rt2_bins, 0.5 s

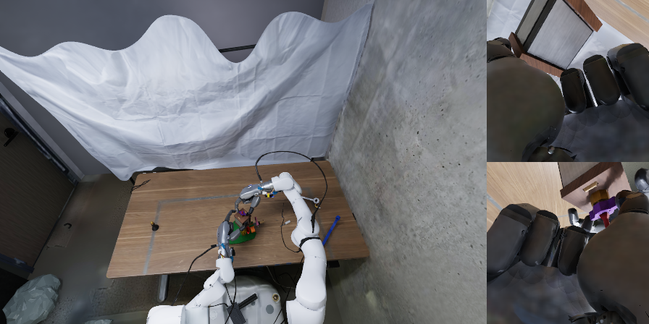R 498 -40 252, -45 25 -86, -50 -87 1, 36, tips -71 -143 220, -71 -190 222, -31 -144 124, -10 -148 121, 4 -149 111. L 478 -21 213, 62 -74 -28, 76 64 -1, 79, tips -64 118 228, -64 212 229, -23 143 133, -4 147 129, 11 154 118. Camera -90 -40 1311, 67 -1 -75, -6 -100 -3

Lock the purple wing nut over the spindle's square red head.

0 128 128 128 128 128 128 255 128 128 128 128 128 128 128 128 128 128 128 128 128 128 128 128 127 128 129 127 123 97 131 134 128 132 120 129 128 128 128 128 128 128 128 128 128
